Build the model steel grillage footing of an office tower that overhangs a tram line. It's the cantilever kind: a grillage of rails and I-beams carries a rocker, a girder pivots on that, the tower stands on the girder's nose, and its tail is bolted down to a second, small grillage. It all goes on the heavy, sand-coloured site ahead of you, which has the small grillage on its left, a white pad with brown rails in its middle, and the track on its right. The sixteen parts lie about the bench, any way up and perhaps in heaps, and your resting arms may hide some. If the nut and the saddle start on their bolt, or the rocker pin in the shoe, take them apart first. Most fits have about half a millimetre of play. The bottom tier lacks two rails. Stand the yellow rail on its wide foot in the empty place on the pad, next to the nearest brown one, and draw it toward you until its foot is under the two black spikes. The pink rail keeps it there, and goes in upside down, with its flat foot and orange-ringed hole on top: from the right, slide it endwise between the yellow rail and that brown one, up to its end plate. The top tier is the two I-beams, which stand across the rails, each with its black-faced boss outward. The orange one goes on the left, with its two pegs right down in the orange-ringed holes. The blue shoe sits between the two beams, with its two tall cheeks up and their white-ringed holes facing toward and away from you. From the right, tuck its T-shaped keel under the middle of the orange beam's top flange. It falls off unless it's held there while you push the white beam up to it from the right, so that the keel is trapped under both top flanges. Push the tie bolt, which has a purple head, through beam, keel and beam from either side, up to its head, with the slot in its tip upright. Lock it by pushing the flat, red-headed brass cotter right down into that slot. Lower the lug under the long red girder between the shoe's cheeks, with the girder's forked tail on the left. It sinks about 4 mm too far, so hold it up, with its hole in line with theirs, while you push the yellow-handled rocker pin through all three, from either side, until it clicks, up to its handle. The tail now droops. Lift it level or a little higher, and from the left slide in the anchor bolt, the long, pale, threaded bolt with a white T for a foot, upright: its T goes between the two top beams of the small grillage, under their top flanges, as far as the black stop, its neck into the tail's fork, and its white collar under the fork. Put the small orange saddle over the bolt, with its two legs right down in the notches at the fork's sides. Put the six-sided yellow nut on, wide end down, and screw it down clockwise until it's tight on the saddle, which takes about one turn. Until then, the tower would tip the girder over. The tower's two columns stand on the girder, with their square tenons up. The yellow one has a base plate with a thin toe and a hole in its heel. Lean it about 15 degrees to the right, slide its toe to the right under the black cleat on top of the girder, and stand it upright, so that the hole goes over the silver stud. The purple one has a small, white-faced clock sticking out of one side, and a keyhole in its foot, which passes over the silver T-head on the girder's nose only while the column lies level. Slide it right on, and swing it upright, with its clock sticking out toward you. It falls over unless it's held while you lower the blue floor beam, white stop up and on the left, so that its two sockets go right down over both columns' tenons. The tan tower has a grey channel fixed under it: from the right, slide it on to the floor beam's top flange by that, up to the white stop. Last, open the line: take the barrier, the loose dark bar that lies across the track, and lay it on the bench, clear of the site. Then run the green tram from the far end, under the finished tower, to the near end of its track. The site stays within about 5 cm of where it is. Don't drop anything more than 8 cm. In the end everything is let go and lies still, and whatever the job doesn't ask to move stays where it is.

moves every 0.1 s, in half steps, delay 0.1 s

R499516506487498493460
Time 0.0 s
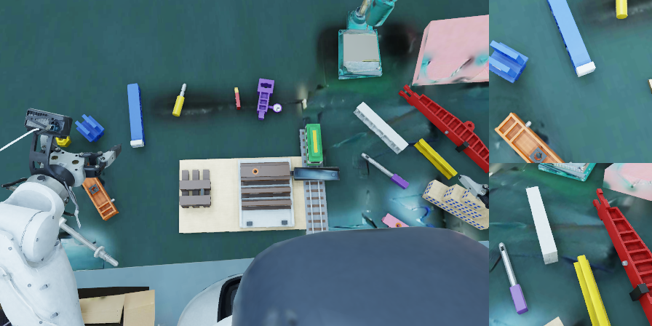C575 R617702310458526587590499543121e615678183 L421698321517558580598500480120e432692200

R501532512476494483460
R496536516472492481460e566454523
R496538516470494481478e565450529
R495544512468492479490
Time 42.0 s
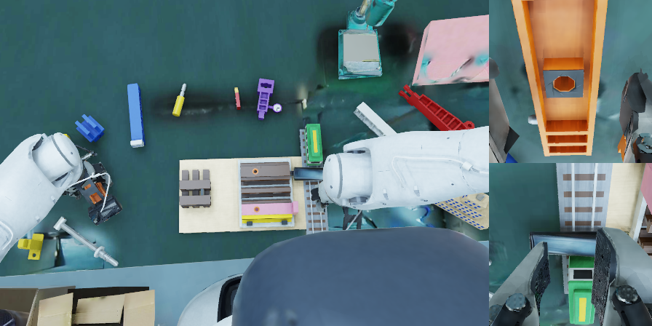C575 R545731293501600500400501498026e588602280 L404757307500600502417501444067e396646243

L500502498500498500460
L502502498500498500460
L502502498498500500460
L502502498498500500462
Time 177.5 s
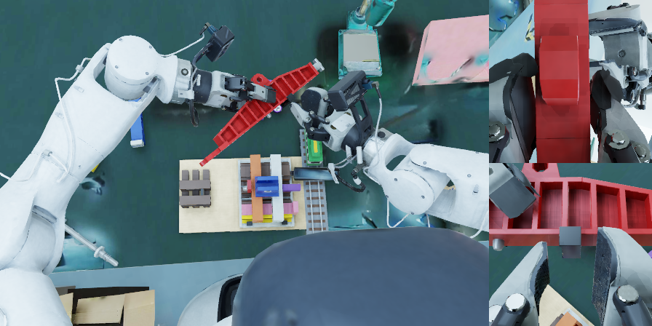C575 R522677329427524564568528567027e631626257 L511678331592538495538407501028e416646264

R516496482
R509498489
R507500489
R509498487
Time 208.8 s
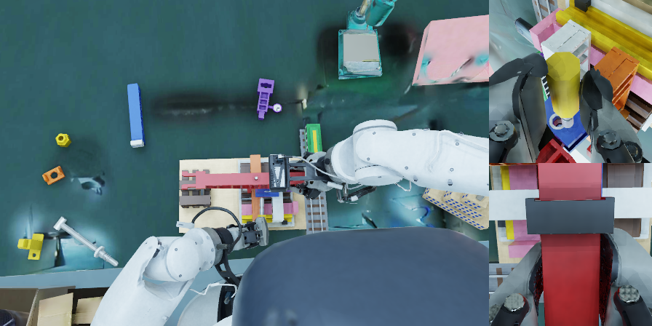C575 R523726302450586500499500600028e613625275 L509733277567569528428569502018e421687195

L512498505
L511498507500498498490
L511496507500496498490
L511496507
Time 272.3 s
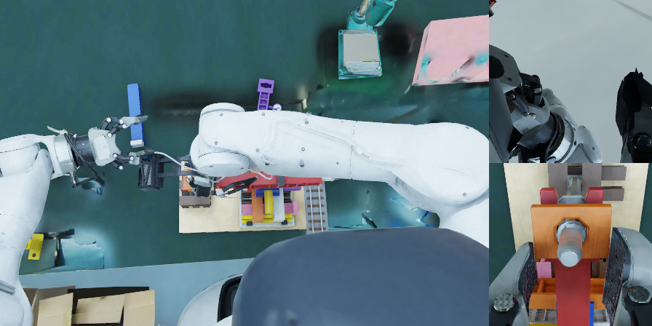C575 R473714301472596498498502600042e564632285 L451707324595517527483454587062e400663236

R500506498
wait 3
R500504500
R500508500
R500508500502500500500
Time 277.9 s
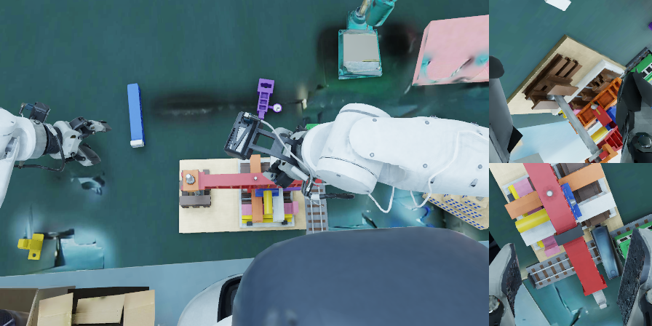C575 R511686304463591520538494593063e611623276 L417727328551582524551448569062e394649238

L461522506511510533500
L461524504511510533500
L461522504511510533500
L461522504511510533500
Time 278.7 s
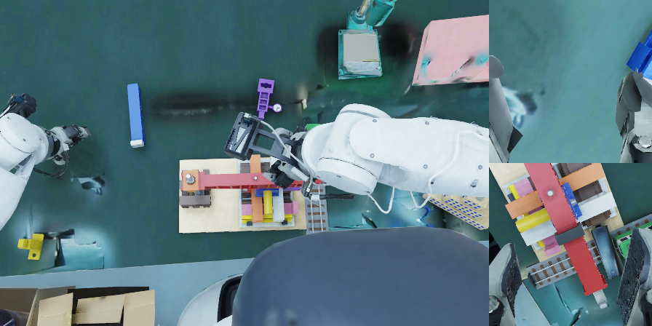C575 R511686304463591521538494593063e611623276 L398736331508594534580473554062e391647235

L480518498504506519500
L486516499504506517500
L478516502506506521500
L478520498504506519500
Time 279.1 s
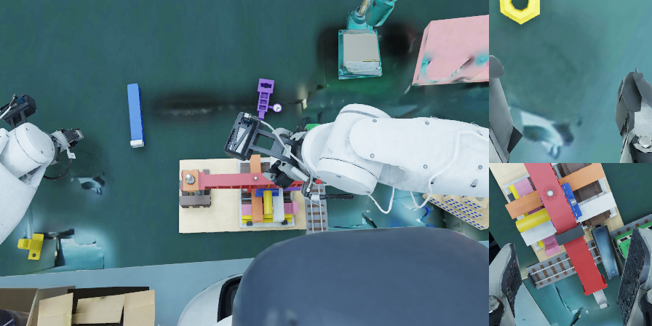C575 R511686304463591521538494593063e611623276 L390740332492592539586487549062e391647234

L490512499503504510500
L494510499501502510500
L492510501503504512500
L494510501503504510500
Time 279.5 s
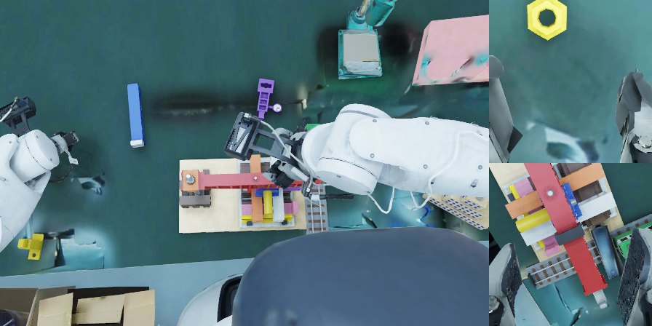C575 R511686304463591521538494593063e611623276 L387742332485590541588493547062e392648234

L494510499503504508500
L494510499503504508500
L494510499501504508500
L496510500501502508500
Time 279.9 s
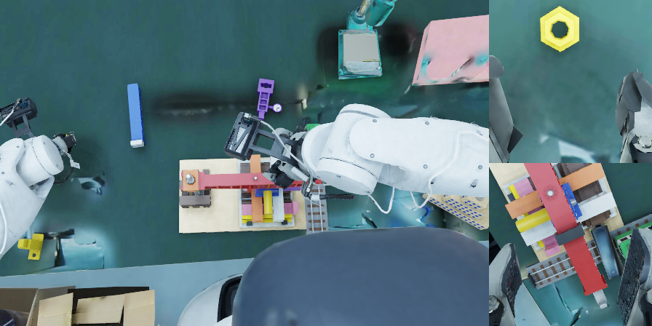C575 R511686304463591521538494593063e611623276 L385743332480588544590498545062e392649234

L498506500e504512496
L500506498
L504504500
hold
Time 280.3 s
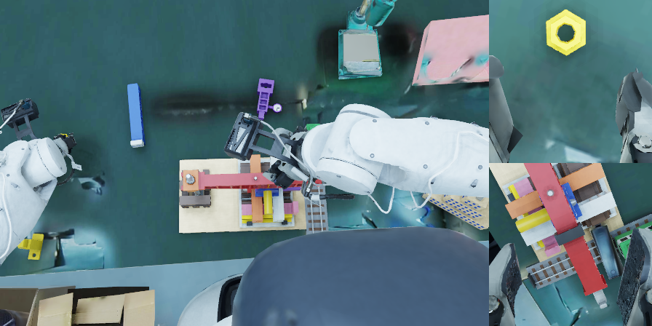C575 R511686304463591521538494593063e611623276 L384744332477587544590501544062e393651234

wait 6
L495518510
L492534517
L493526513
L491522511
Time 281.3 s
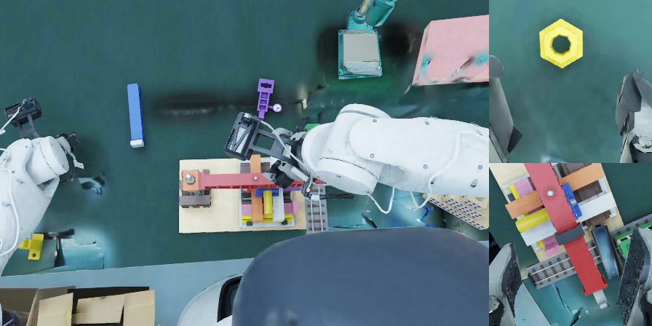C575 R511686304463591521538494593063e611623276 L384748334478587544590500544062e395653237

L491522513
L493522513
L493516511
L495508508
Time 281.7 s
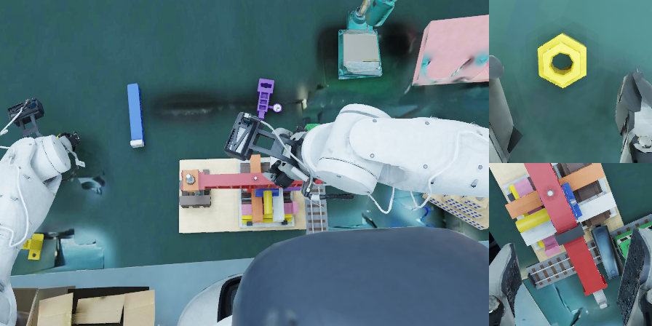C575 R511686304463591521538494593063e611623276 L382753336478587544590500544062e399656240

L497506508
L497508508
L495510508
L495508508
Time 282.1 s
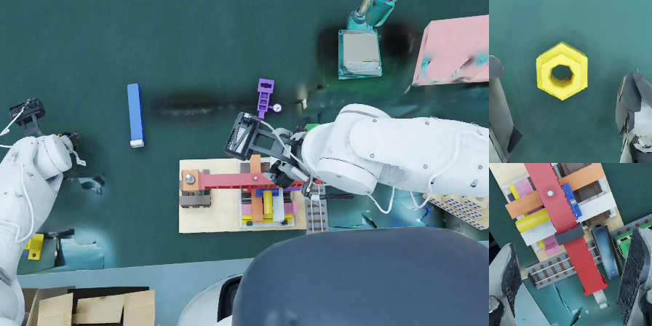C575 R511686304463591521538494593063e611623276 L382755337478587544590500544062e400657241

L495506508
L497504508
L497502506
L500498504
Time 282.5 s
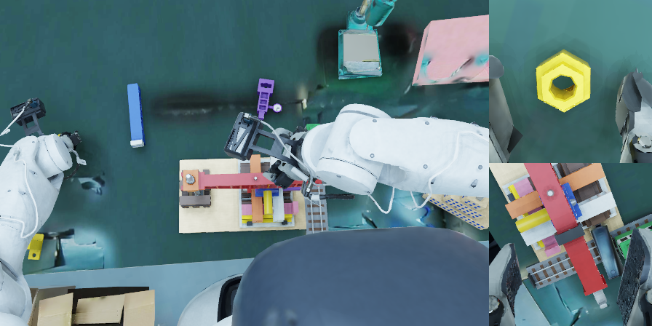C575 R511686304463591521538494593063e611623276 L382757338478587544590500544062e402658243

L500498502500502500460
L500496502500502500460
L496496502502500500460
L496496502502500500470
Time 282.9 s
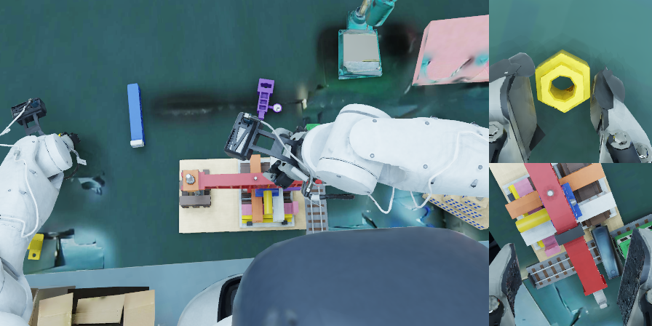C575 R511686304463591521538494593063e611623276 L381757338478587544590500544031e402658243

L500498502500500500470
L502500502500500500470
hold
hold
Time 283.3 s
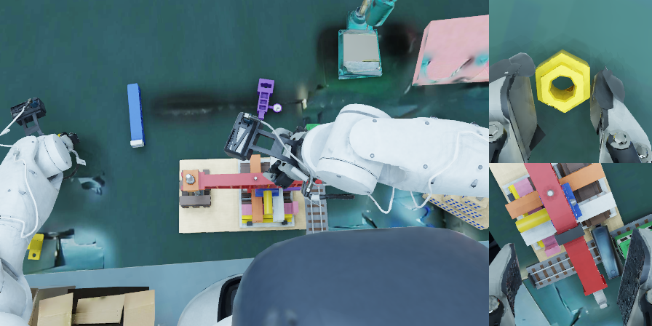C575 R511686304463591521538494593063e611623276 L382757338479587544590500544031e402658243

L498496502
L498496502
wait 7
L502480498
L502460496
L517436492500504500490
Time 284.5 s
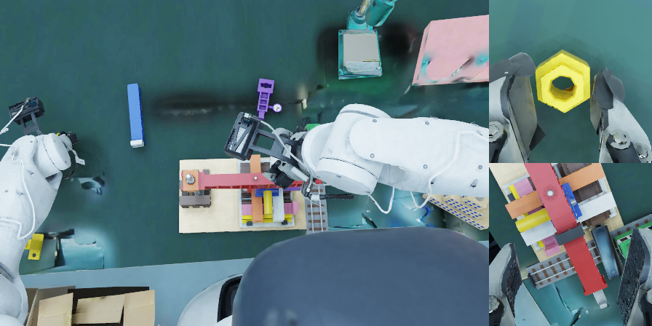C575 R511686304463591521538494593063e611623276 L381753338478587544590501544031e399655240

L533422487500508500490
L564424481502520498490
L586434471502528498490
L582452468500526500490
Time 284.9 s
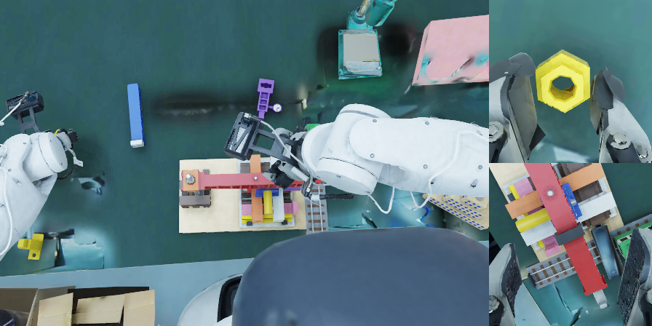C575 R511686304463591521538494593063e611623276 L392738333483587547594500533031e391648234

L569462473498522500490
L563466474498520500490
L540478484500512500490e492496483
L540478484500512500490e494498483
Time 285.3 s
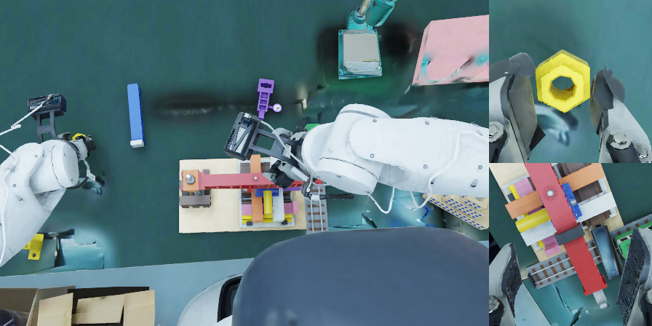C575 R511686304463591521538494593063e611623276 L404731329489587548598501521031e388643229

L551472477500516498490
L563468474500518498490
L540480484498512500490
L542478484500514500490
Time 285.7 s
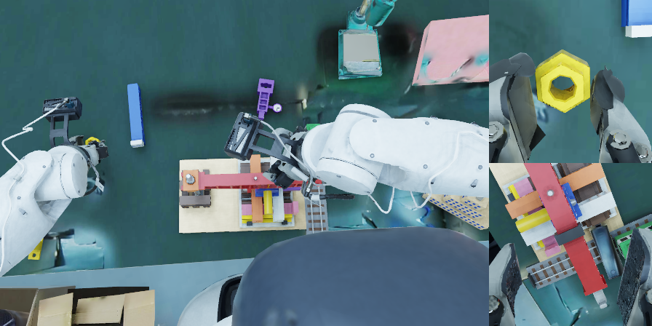C575 R511686304463591521538494593063e611623276 L413726325494587549599500511031e386641226

L550470479500516500490
L563466474500520500490
L540476486500512500490
L540478484500512500490
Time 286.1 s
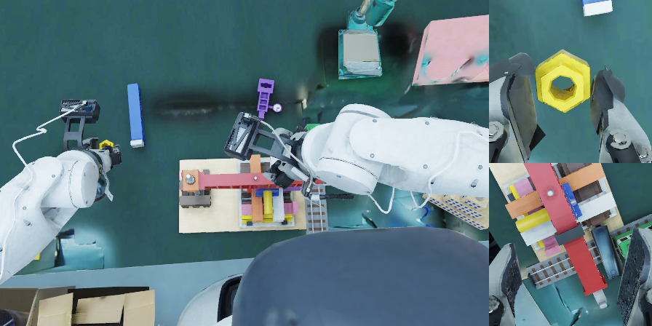C575 R511686304463591521538494593063e611623276 L423721321500587549600501500031e385639224

L550472479500516500490
L561466476500520500490
L540476484500512500490
L540476484500512500490
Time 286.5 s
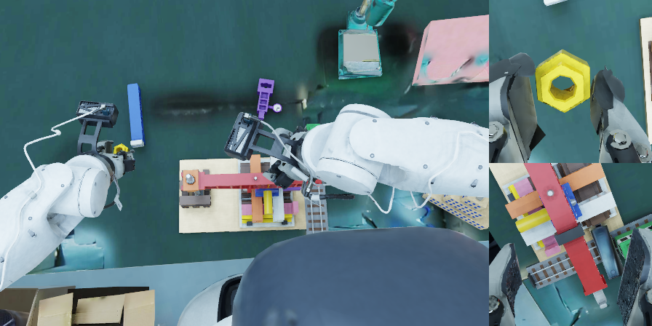C575 R511686304463591521538494593063e611623276 L434714317505587549599500489031e385637224

L550472479498516500490
L561466476500520500490
L542476486502514500490
L542476484500514500490
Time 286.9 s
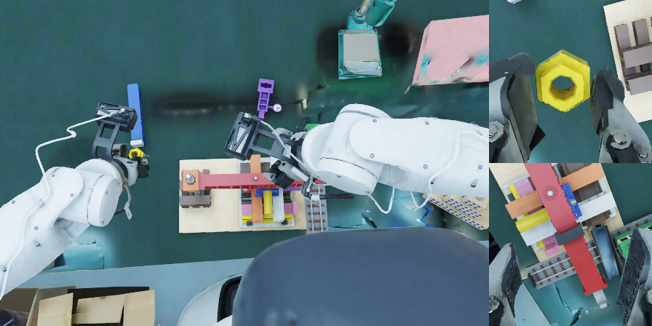C575 R511686304463591521538494593063e611623276 L443710313510587548598501479031e385637224

L552472479498516500490
L565464477500520498490e505510509
L542476486502512498490e504512504
L542478484500512498490
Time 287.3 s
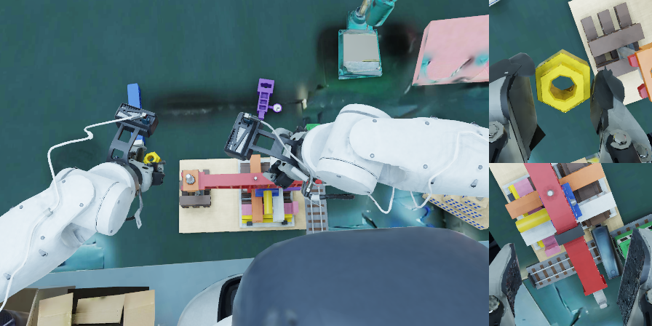C575 R511686304463591521538494593063e611623276 L453703309516587547595500468031e385637226

L548476479498516500490
L552470483502516500490
L541476488502512500490
L527484493500508500490
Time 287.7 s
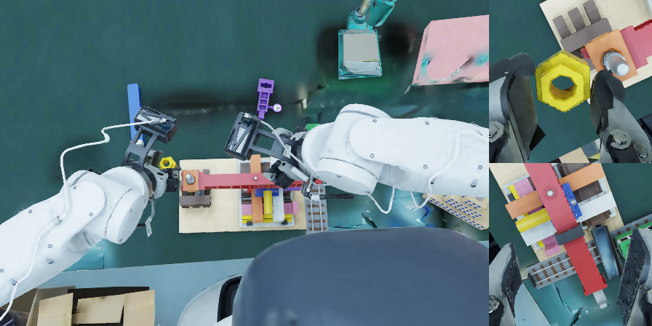C575 R511686304463591521538494593063e611623276 L461699305519587545592500460031e386638228

L521498494500506500490
L521508492500508500490
L519512490500508500490
L517512492
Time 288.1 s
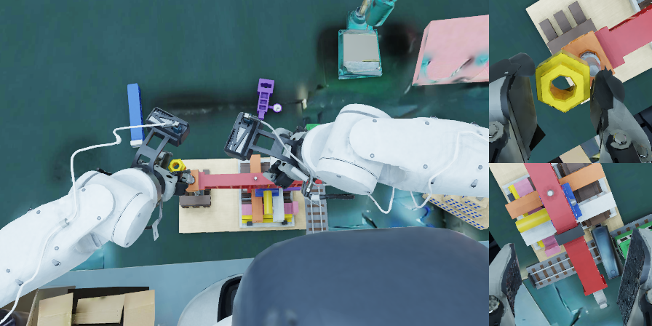C575 R511686304463591521538494593063e611623276 L466699304522587544589501455031e387639230

L515510494
L515508494498504500490
L513508493
L511508493500504500490
